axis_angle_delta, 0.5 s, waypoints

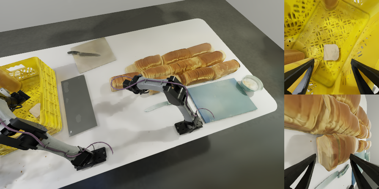R 361 -157 94, 42 -59 -69, 0 -76 65, 80. L 423 671 195, 40 28 -87, 60 -80 1, 89. Camera -59 27 872, 42 -14 -90, -30 -95 1

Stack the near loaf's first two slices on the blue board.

right position: 0.0 0.0 0.0; gripper: 8.0
left position: 0.0 0.0 4.1; rotation: 0.64 -0.77 0.00 7.8; gripper: 9.0
